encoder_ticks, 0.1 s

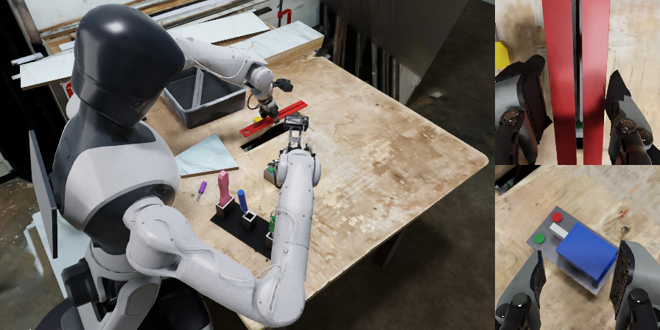R joints -15 -35 32 -110 -9 -1 49, 501 -85 222, 52 67 -53, 79 -61 0, 53. L joints 145 84 -105 -59 -81 13 -38, 622 223 89, 34 3 -94, 10 -100 1, 44. Camera -51 -719 1037, 35 59 -73, 86 -51 0
1878,1646,2412,797,1943,2033,2609,53,3695,3005,848,1379,1124,2196,1614,44

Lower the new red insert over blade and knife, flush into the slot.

1878,1646,2412,797,1943,2033,2609,52,3700,3005,849,1380,1125,2195,1617,0
